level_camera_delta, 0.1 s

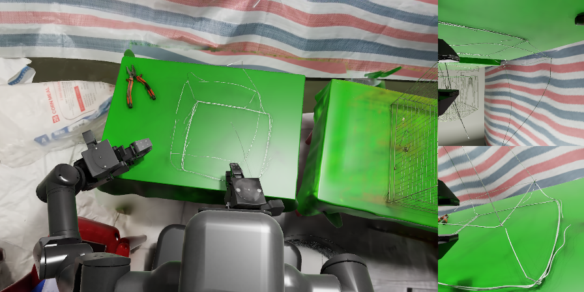R 36 1151 294, -18 41 89, -24 86 -45, 32. L -237 1140 376, 87 4 49, 5 -100 -2, 33. Camera 1246, -1 95 31, 100 1 0

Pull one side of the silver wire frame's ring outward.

R497502505500502505499 L499503502499501496501
